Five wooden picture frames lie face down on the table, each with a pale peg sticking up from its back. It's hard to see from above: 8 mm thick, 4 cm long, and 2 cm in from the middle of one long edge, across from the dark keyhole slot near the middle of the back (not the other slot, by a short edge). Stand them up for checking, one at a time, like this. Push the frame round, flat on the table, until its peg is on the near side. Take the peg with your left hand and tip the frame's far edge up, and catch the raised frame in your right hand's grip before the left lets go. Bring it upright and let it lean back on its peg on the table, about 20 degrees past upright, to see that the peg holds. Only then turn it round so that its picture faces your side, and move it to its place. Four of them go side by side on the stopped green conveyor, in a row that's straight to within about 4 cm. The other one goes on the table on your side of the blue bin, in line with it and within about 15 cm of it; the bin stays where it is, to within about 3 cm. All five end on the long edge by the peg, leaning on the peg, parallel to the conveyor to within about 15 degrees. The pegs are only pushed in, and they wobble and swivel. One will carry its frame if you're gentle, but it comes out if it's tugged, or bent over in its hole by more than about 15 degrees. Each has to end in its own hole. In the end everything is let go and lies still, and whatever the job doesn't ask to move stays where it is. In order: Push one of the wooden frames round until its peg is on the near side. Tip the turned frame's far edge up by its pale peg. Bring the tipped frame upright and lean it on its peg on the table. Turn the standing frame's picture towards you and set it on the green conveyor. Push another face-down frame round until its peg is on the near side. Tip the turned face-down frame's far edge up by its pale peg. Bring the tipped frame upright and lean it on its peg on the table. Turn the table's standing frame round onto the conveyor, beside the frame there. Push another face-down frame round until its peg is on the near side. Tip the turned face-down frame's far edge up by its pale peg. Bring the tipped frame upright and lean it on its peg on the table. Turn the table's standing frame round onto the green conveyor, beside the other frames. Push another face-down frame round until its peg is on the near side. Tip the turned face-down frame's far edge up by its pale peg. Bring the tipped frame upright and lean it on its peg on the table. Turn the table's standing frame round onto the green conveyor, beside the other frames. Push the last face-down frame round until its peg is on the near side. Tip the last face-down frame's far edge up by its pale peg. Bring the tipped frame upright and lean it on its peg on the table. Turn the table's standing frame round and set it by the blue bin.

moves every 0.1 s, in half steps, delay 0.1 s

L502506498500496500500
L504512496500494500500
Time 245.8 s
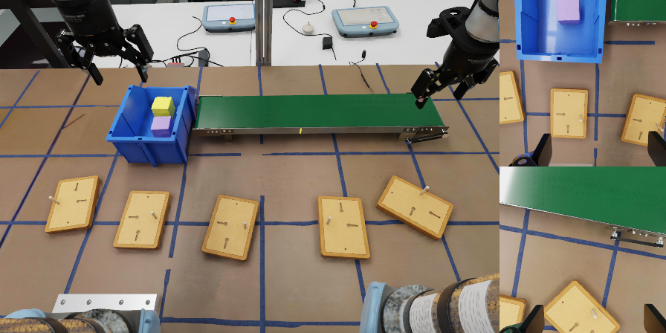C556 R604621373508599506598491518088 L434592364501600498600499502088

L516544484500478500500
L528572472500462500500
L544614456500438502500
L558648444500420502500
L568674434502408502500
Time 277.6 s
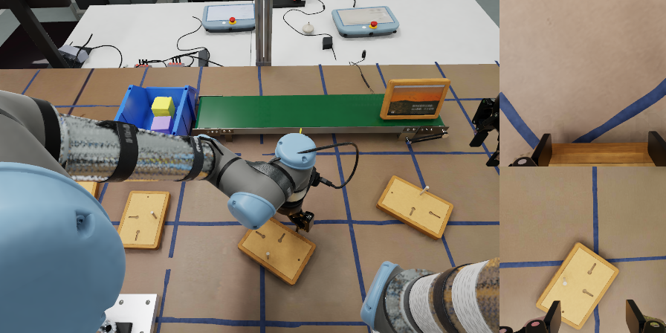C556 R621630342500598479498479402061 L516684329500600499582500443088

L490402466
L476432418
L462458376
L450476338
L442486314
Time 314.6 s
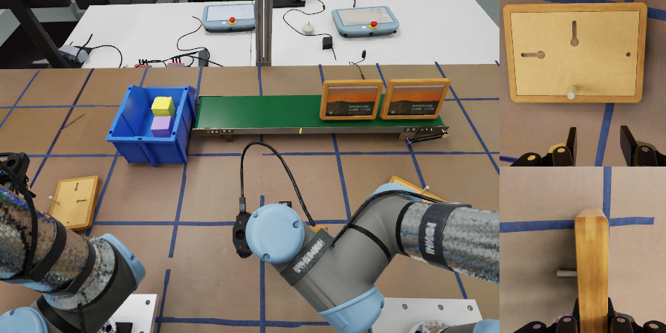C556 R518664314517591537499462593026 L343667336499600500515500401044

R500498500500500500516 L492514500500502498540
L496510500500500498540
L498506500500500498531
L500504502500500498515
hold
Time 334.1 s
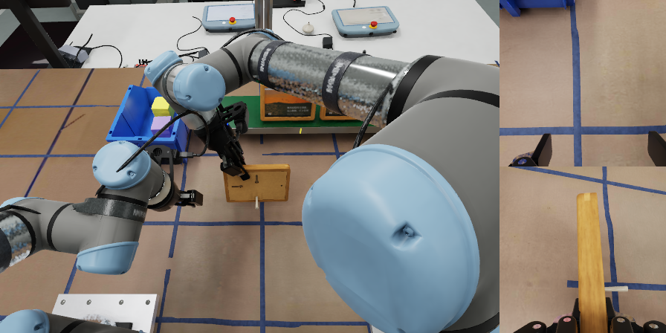C556 R491655348545587479498477403022 L444662332499596526600501498088

R500498472594500498490 L312482488452500498500
R502500474590500500490 L338484490460500498500
R502502478574500500490 L388486492472500498500
R502504482560500500490 L426490494482500498500
R502514488540500500490 L458494496488500498500
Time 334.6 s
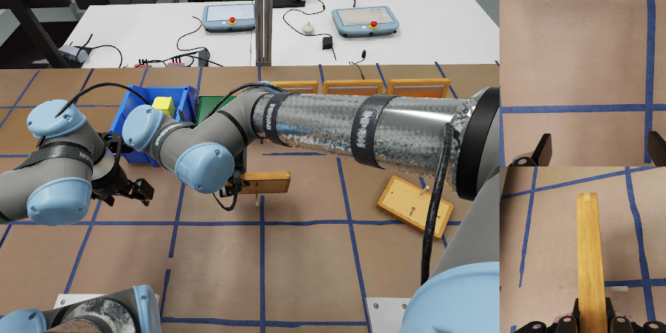C556 R491655345546586521498524403022 L417660331500600503600500498088

R502522492524500500490 L478496498494500498500
R502534496514500500490 L490498498
R502544498506500500490 L496500500
R502546498
R502546498
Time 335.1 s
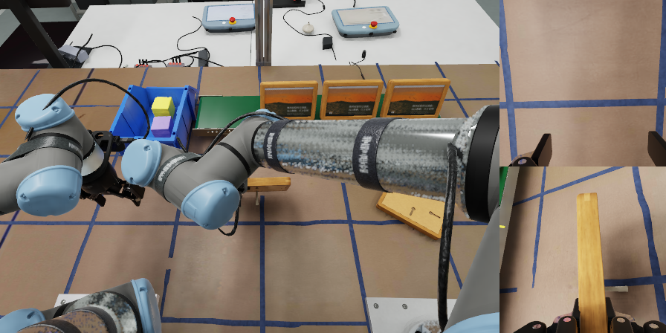C556 R491658343546583532498537407022 L413659331500600500600500498088

R502536498
R502528498
R502520500 L500498500
R502514500
R502510500500500498523
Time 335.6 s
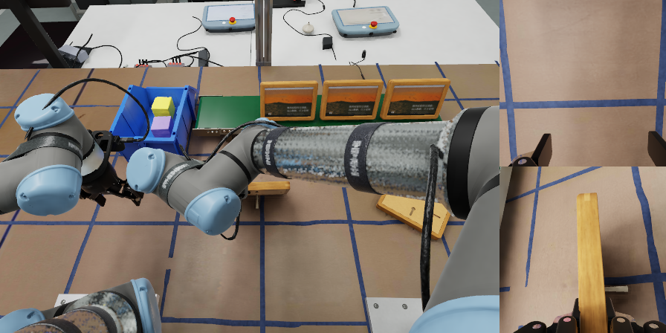C556 R491663343546583533498538407022 L413659331501600500600499498088

R502508500500500498523
R502506500500500498523
R502506500500500500523
R500504498500500500516
hold
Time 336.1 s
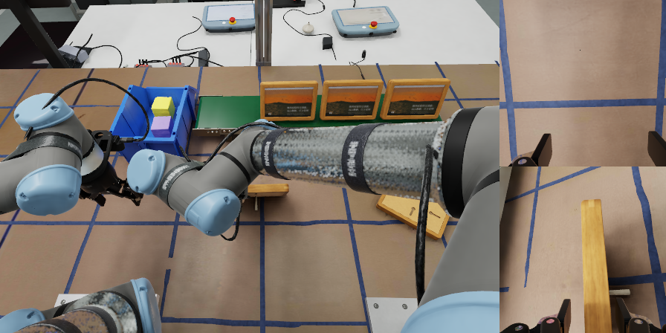C556 R491664343546582533498538407045 L413659331501600500600499498088

hold
hold
hold
hold
R500500500500500500460
R500500500500500500460
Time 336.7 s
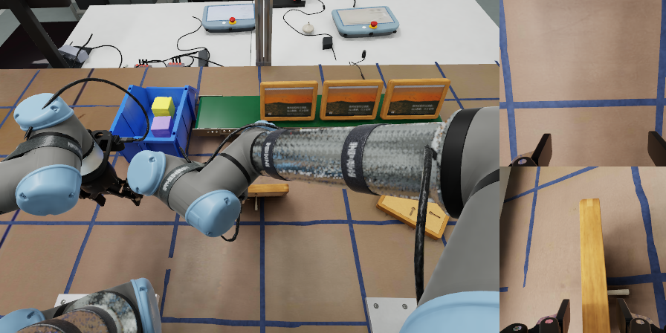C556 R491664343546582533498538407045 L413659331501600500600499498088

R500500500500500500460
R500500498
R500498498500500500469
R500496498500500500478
R500470498500500500478
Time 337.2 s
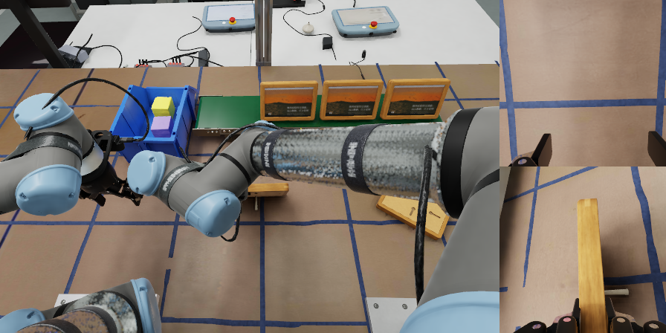C556 R491664343546582533498538407023 L413659331501600500600499498088

R500444500500500500478
R500402506494492500490
R496366512488484500490
R494344526468456502490
R492332540450432502490
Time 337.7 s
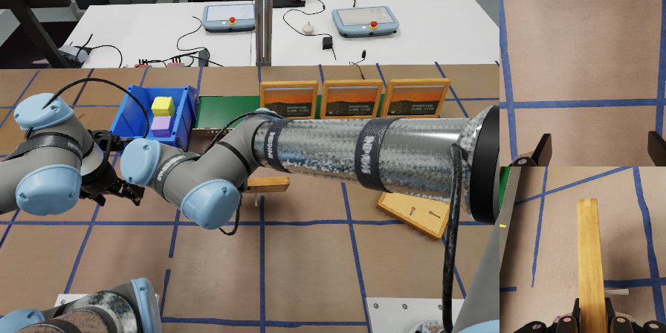C556 R491655343546583532501535406023 L413659331501600500600499498088

R488348556434400506490
R486366566424376508490
R484402574422356514490
R482432580422342520490
R480456584428328528490
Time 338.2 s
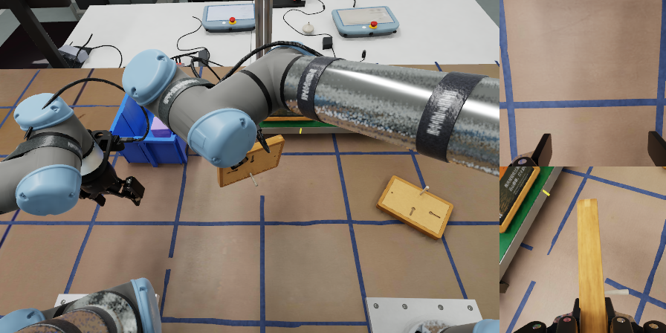C556 R489635350531593521546505411023 L413659331501600500600499498088

R478472590432318534490
R476482594440306544490
R476486600446296552490
R476492606458286562490
R474492612466278572490
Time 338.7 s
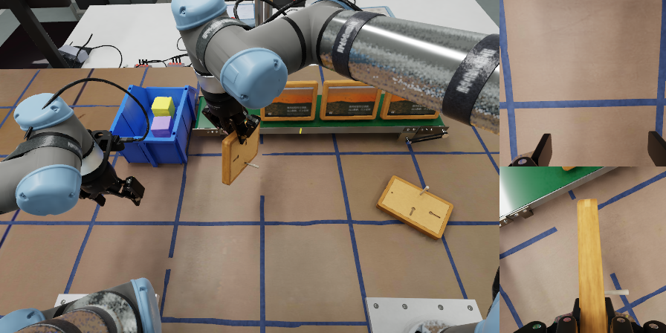C556 R487631359509599505592493462022 L413659331501600500600499498088

R474492638478272584490
R474492662488266594490
R474490710500262606490
R476490754512260618490
R478492786520274620490
